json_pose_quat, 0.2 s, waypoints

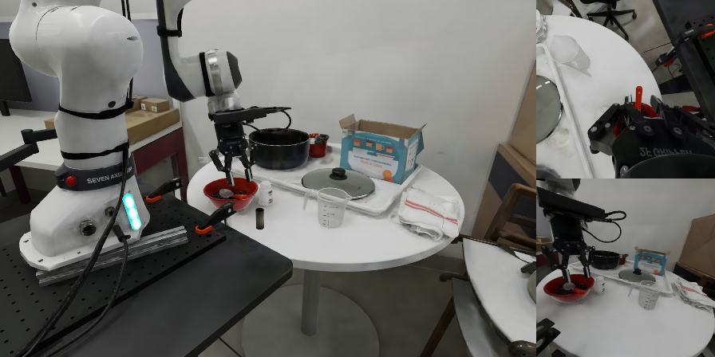R 336 -12 118, -15 -42 -90, -93 36 -1, 46. Camera -217 -611 482, 68 61 -40, 67 -74 0
{"arm": {"position": [0.336, -0.012, 0.118], "rotation": [0.184, 0.550, -0.804, 0.133], "gripper": 0.046}}

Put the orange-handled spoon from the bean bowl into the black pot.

{"arm": {"position": [0.330, -0.025, 0.079], "rotation": [0.188, 0.559, -0.798, 0.128], "gripper": 0.040}}
